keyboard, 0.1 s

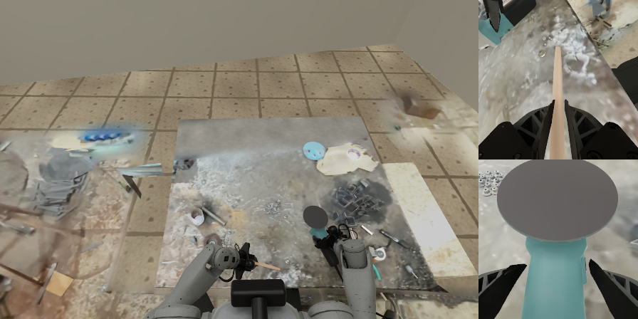R 409 1175 470, -21 76 62, 95 0 31, 81. L 88 1150 326, 64 76 12, -26 36 -90, 16. Camera 1216, 1 78 62, 100 -1 0

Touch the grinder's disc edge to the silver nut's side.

R> d1 f4 w1 x3 L> d7 r8 w5 i5 e3 j2 x16
